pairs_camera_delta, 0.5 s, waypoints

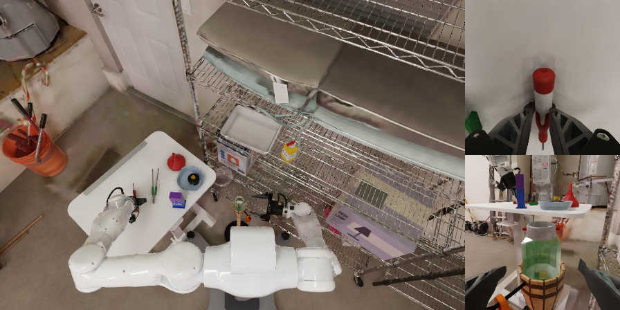R 106 263 1408, -97 -11 21, 20 -86 47, 87. L -493 237 1360, -11 9 99, -96 25 -13, 18. Camera 1297, -1 -49 -87

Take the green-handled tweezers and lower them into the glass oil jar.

R: position x=+0 y=+0 z=+0 grip=+1 | L: position x=+0 y=+2 z=+1 rotation rx=+0.2 ry=-0.1 rz=+0.0 grip=+17
